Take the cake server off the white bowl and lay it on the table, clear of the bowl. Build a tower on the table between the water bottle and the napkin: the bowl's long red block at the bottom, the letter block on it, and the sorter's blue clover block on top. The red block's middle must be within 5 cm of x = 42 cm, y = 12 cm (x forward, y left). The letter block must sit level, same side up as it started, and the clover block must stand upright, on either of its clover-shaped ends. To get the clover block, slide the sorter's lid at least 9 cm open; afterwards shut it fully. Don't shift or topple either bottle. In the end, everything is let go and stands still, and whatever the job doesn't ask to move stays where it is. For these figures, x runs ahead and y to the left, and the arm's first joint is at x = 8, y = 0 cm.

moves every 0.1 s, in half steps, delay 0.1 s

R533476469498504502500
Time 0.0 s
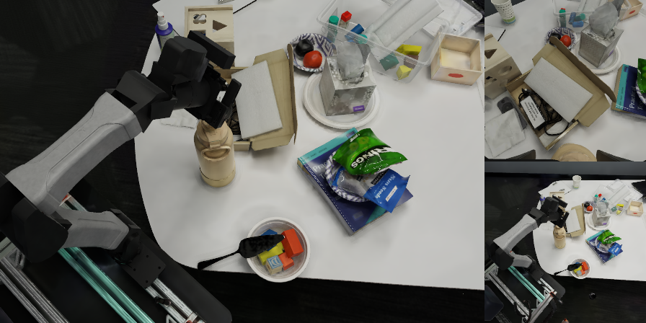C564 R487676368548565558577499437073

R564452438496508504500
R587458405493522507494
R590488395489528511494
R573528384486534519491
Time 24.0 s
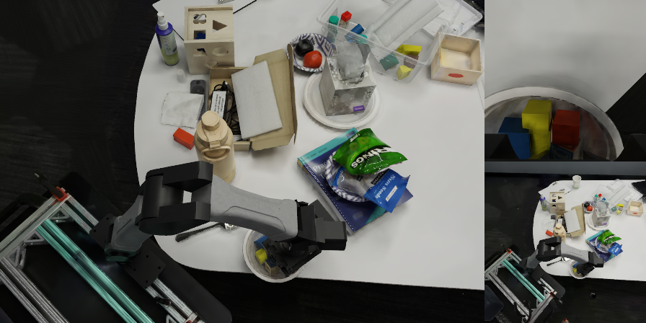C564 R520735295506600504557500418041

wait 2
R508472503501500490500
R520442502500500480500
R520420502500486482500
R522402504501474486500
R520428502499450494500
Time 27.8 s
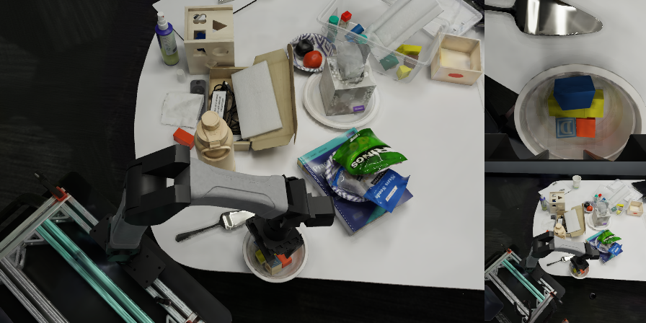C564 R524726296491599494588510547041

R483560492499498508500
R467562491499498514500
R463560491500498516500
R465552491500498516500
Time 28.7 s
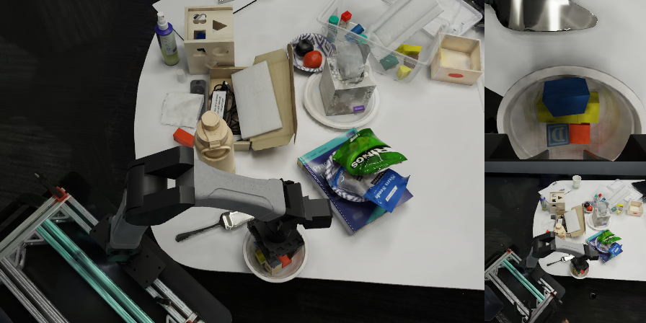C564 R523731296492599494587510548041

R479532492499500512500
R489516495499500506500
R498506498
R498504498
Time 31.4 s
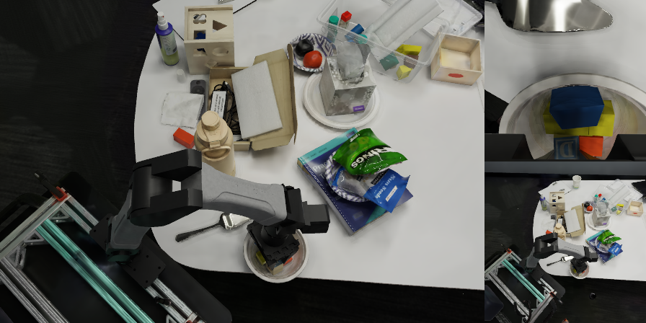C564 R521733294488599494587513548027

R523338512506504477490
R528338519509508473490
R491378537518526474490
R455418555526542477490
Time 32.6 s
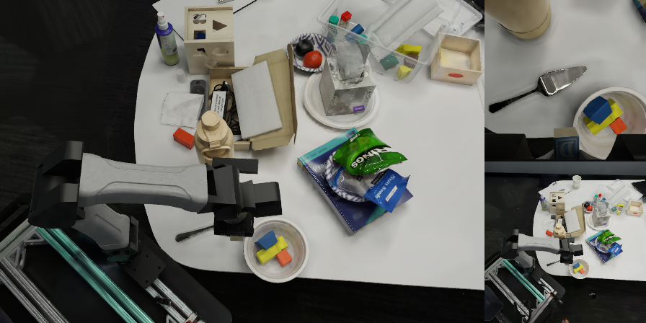C564 R496711308509596527599494489027

R413480577545570490490
R400482586547570491490
R385482595542558494490
R379484600536548497490
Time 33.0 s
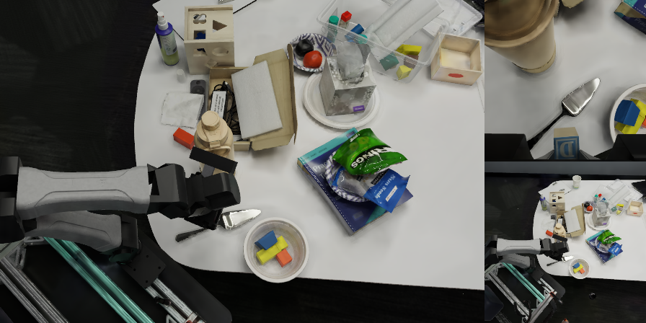C564 R477712320526587541590494456027

R377484604528530499490
R381484602520520502490
R390480611513516505490
R399476618509516505490
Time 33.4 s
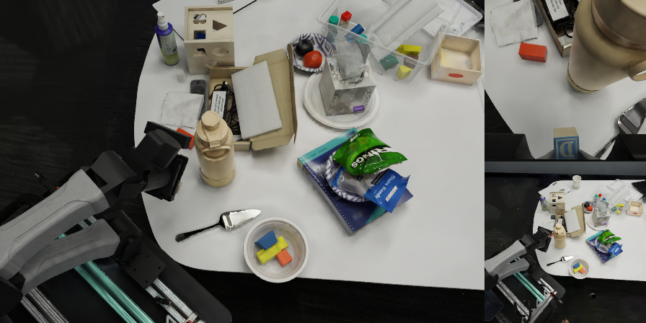C564 R456711337521584550592499462027

R439482634502526502490
R473478657504532498490
R530478666503540494490
R567482658499540494490
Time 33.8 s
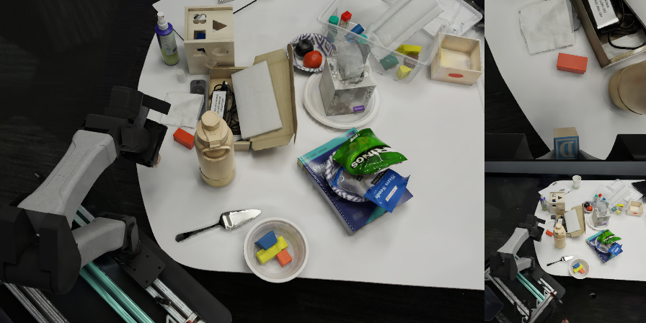C564 R445716359519590538591498458027

R582490647501536492490
R584498639503530492490
R559524593503518494490
R540546556503508494490
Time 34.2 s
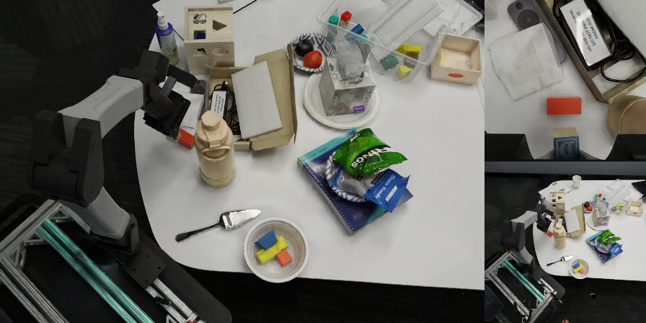C564 R456722376525593527584493447027

R521524528503504494490
R510500519505502493490
R508484515508500495490
R508480515510500495490
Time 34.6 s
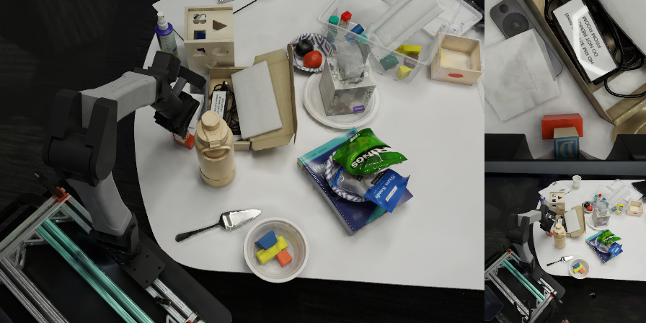C564 R458729380526593525583492445027

R506480516510500495490
R506480518510500495490
R503480514508500495490
R503482512508500495490
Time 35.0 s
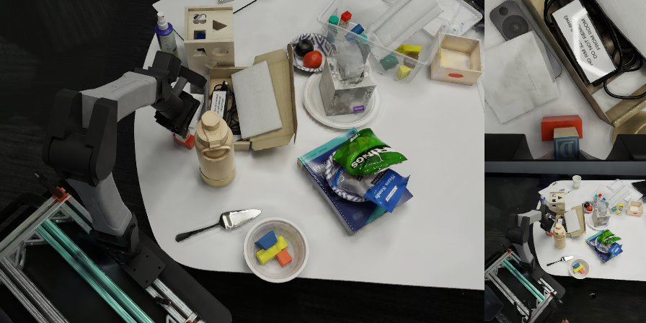C564 R459729380526593525583491445027

R503482512508500495490
R503484510506500497490
R501488506
R501494506
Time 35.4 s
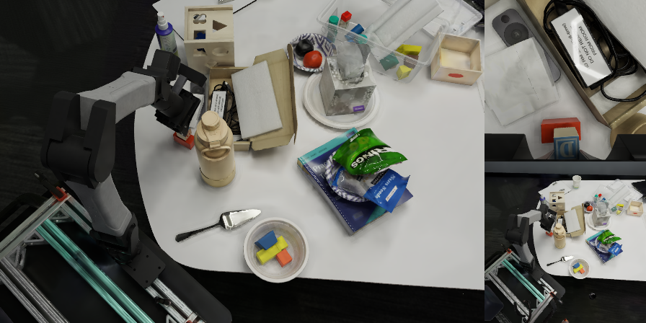C564 R460727381528592527583491444027

R501494506
R500494504
R500494504
R500494504
R501496506
R500496504
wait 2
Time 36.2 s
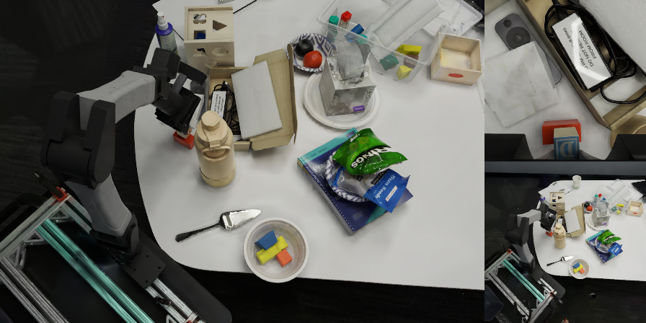C564 R460726382528592528582492444027

hold
R496512498500504502490
R492524499500506504490
R492530497500504504490
R491538493
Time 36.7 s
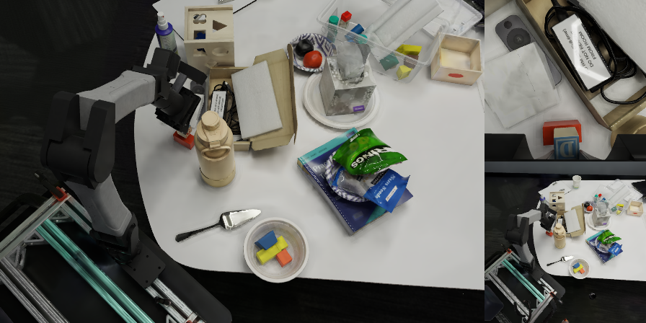C564 R460726383529591530582493443027

R489540485494504505490
R488538479492504505490
R488536479492502505490
R488536479490502505490
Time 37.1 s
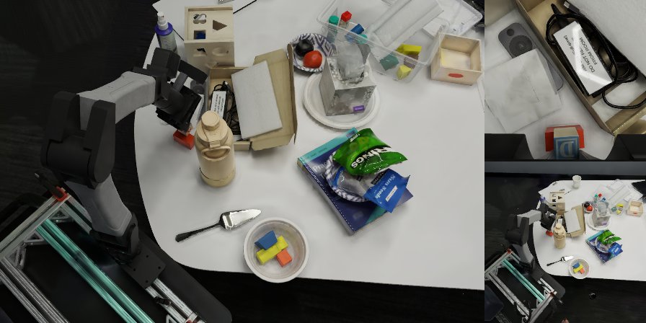C564 R460726384529590531582494442027

R488534479490502505490
R488534481490502505490
R490532483492500505490
R493522489494500503490
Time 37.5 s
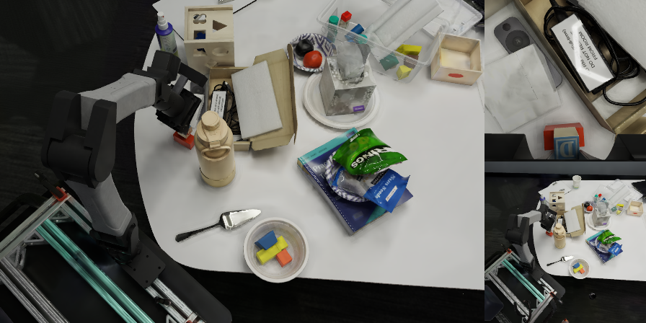C564 R460730382528591529581493442027

R495510494
R496502500
hold
hold
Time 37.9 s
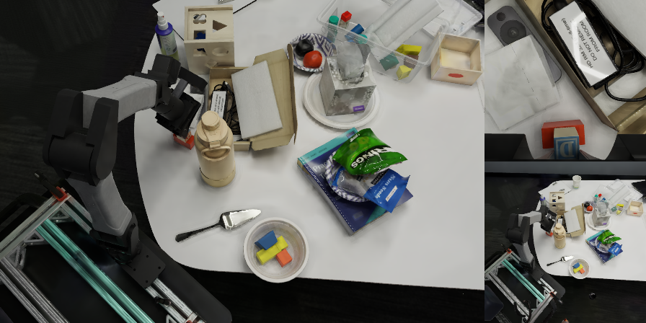C564 R459731381528592528581493442027

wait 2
R500502500500500502519
R500502500500500502519
R500500500500500500518
hold
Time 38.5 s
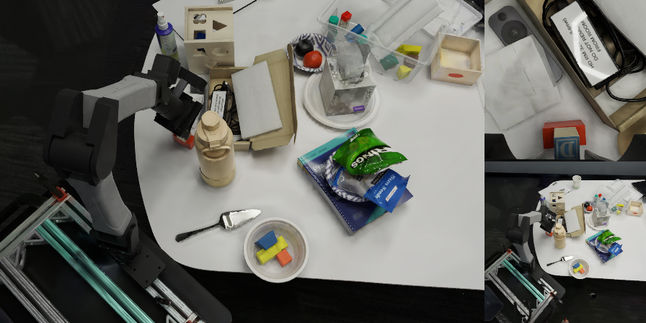C564 R459731381528592528581493442045

hold
hold
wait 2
R502442504504500498500
R503386510508498497500
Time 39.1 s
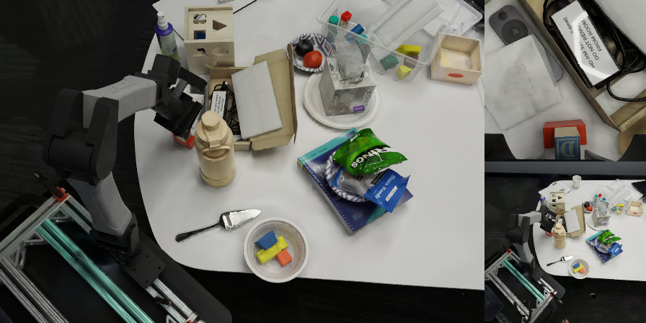C564 R458731380527593525581492442044

R509362553518490494494
R516354607535480489494
R518374641543470486487
R514394647543464486494
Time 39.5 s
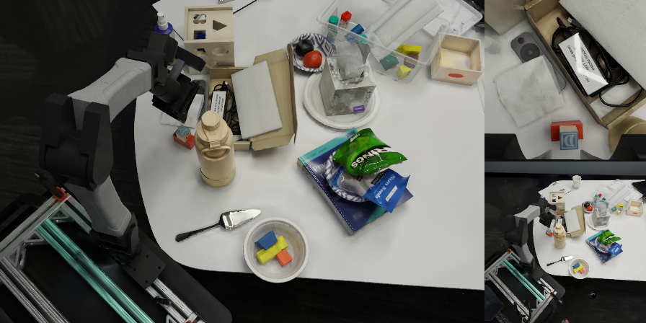C564 R460715388528590533583494444034

R515406655543460486484
R513414653539458486500
R512416648537456484485
R514412649539456484500
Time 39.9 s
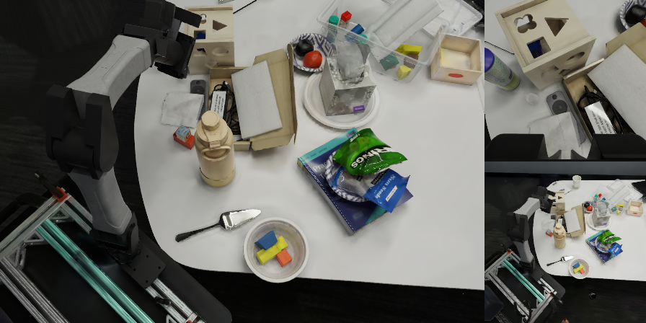C564 R464700416526575560592500460014

R514424643537460484492
R515436639533464487500
R515492613517474492495
R513538595508482495500
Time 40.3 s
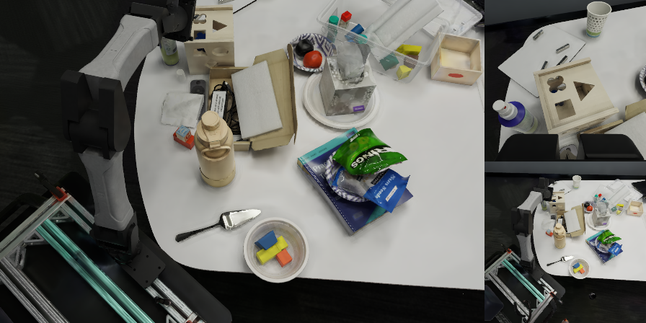C564 R466692436520563575597500474000

R507540556502488496500
R505516528500492496500
R506480516506494495500
R508460515510496495500
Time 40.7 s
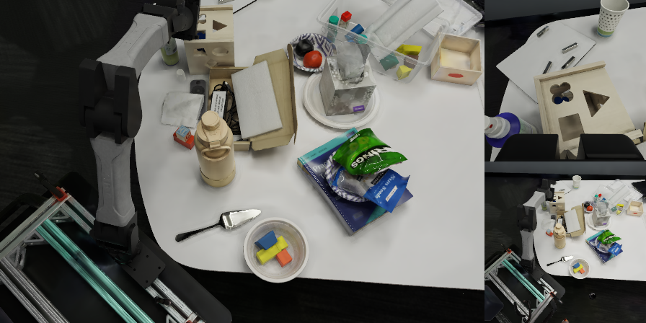C564 R466702444516564575598500479000

R507464513508496495500
R507464511508496495500
R505472510506496497500
R502488502
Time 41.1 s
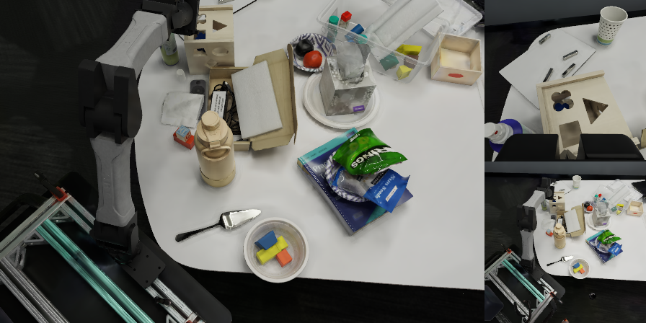C564 R466699446516562577598500480000

R500494500
hold
hold
hold
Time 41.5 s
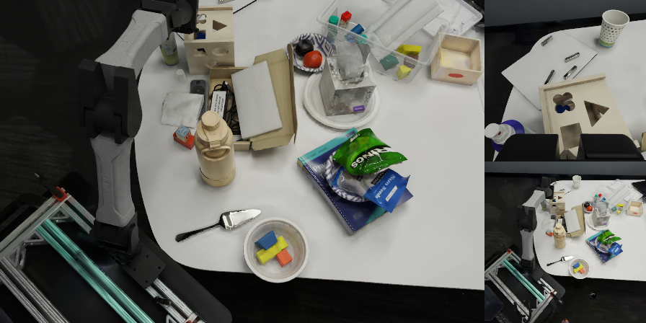C564 R466698446515561578598499481000

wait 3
R508514519
R512528541
R517548557
R517574557494502501500
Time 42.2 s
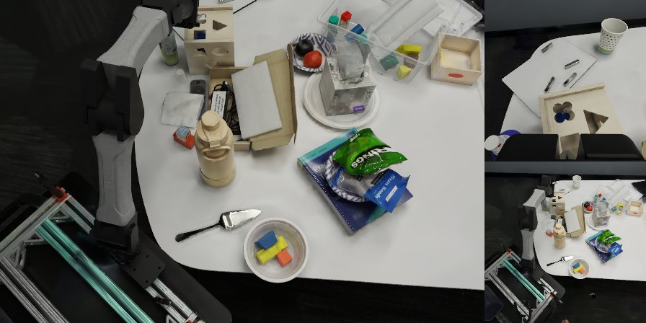C564 R467696451515558580598499481000

R514582543492502501500
R511572533494502501500
R508556523
R508544519
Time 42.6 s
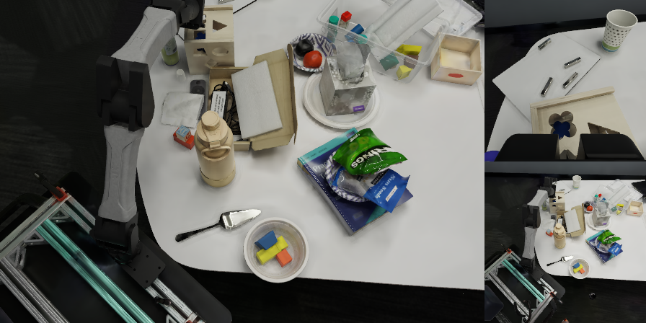C564 R469706458515561578598499482000

R505532514
R505526508
R505522506
R505520506
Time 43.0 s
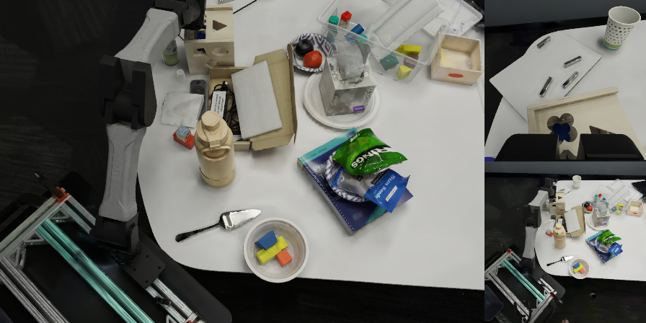C564 R469708459515561578598499482000

R503522506
R503522506
R502522502
R502516500
R500508500
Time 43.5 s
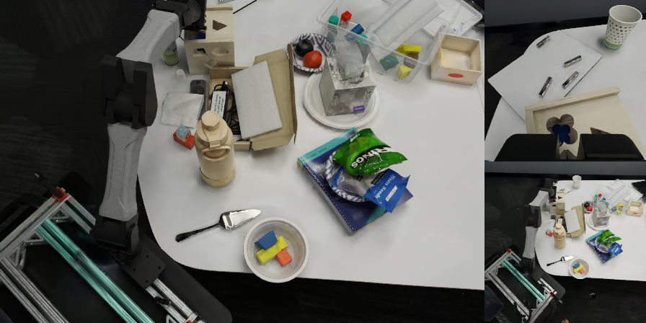C564 R469710460515560578598499481000

R500508500
R500508500
R500508498
R500508498
R500508498
R500508498
R500506498
R500508498
R500506498
R521532484494502503500
R542556472490504503500
R560540474494506503500
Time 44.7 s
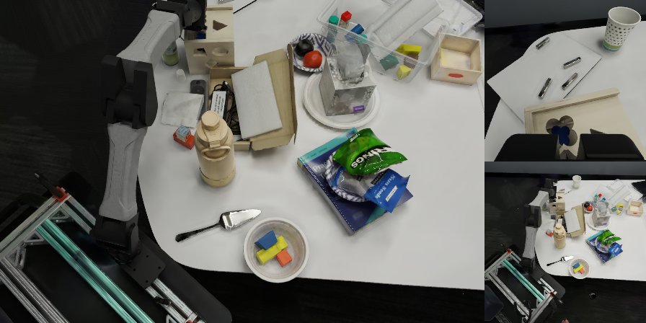C564 R471710460516559579598499481000

R566526480496506502500
R560532476490506503500
R560538474486506503500
R562538476488508501500
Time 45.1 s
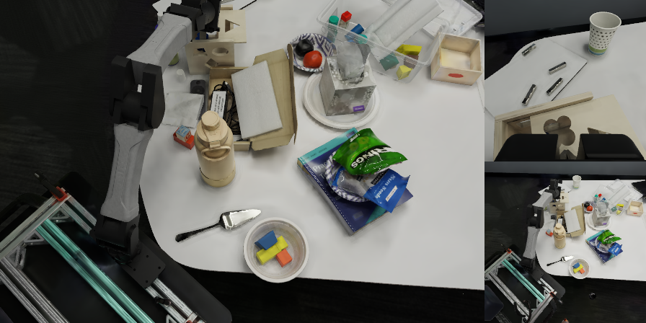C564 R480710460519557580597501477000

R566538480490508501500
R568538479490508501500
R571538481490508501500
R557538483490506501500
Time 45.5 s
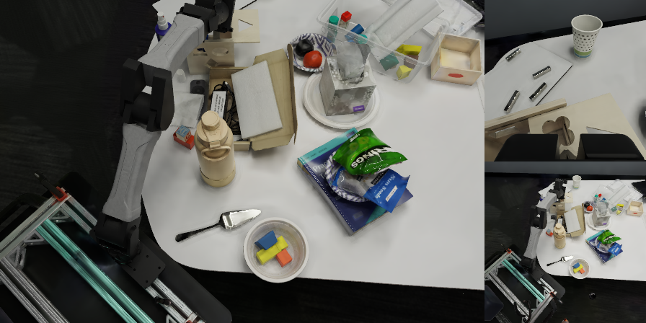C564 R492710461524555580596500471000

R547538485490504503500
R537538486488502503500
R533540487490502503500
R521474488500500498500
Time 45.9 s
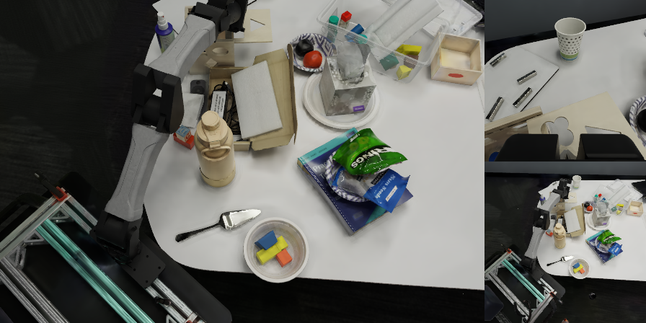C564 R498709461527555579595500468000

R511410489509498493500
R511362485517500490500
R510316483527500485500
R464310481519482486514
